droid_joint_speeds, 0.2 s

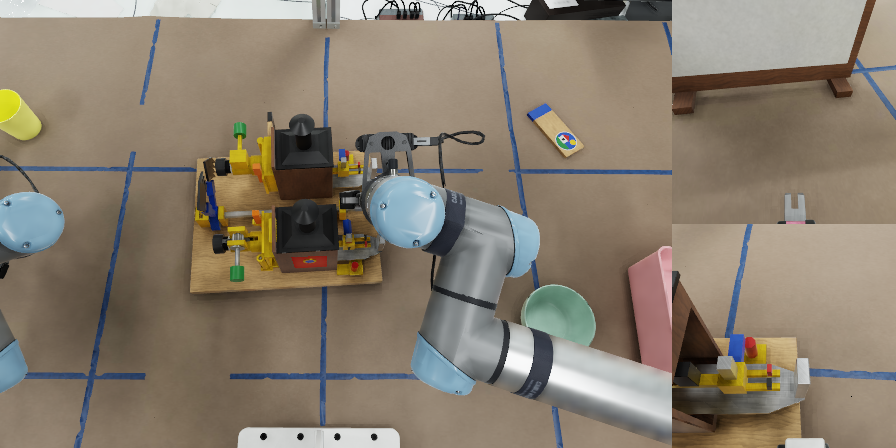R joints 27 -55 96 -82 80 69, 501 -96 92, 47 1 -88, 4 -100 1, 25. L joints -34 -97 -107 -75 -85 -140, 426 564 59, 15 66 -74, 98 -19 3, 16. Camera 187 -18 796, 35 -1 -94, 0 -100 1

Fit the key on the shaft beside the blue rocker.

[0.00, 0.01, -0.01, 0.00, 0.00, 0.00, 1.00, -0.21, -0.04, -0.09, -0.55, -0.62, -0.04, 1.00]
